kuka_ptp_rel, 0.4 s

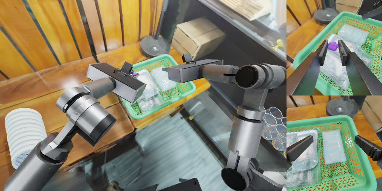R joints 141 -111 -79 -86 -18 89 -12, 606 -206 139, 71 6 -70, 8 -100 0, 81. L joints -128 -104 138 -84 -11 66 -12, 600 -34 139, 57 -57 -59, -70 -71 0, 19. Camera 286 68 559, 44 -23 -87, -26 -96 12

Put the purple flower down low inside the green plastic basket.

R: GRIP(79.7)
L: PTP_REL {A1 1.59, A2 0.16, A3 0.42, A4 0.75, A5 0.94, A6 -1.96, A7 0.21}
L: GRIP(16.0)
